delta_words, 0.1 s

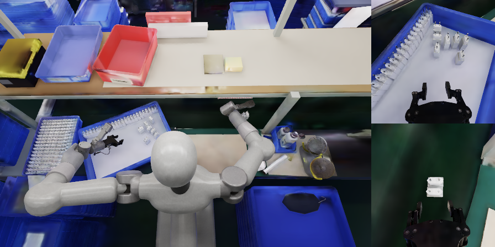R 368 1262 723, 51 82 27, 34 9 -94, 57. L -458 1159 500, 41 71 57, 81 0 -58, 42. Camera 1313, -2 89 46, 100 2 0

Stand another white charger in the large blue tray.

R right 15 down 23 away 6 tipnear 4 cw 3 tipright 1 open 1 L right 0 open 1
